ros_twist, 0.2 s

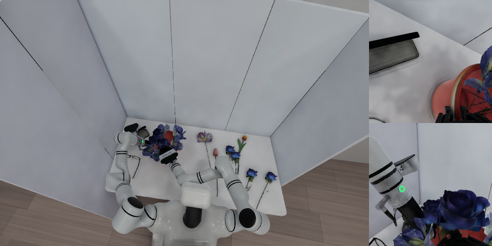R 420 180 246, 78 48 -41, 53 -85 2, 2. L 473 269 157, 34 -31 -89, 16 -91 38, 21. Camera -92 32 1361, 53 2 -85, 5 -100 1

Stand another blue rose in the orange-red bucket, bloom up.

right_twist: {linear: {x: -0.026, y: 0.013, z: -0.052}, angular: {x: -0.09, y: 0.11, z: 0.07}}
right_gripper: {position: 0.000}
left_twist: {linear: {x: 0.000, y: 0.000, z: 0.000}, angular: {x: 0.00, y: 0.00, z: 0.00}}
left_gripper: {position: 0.000}
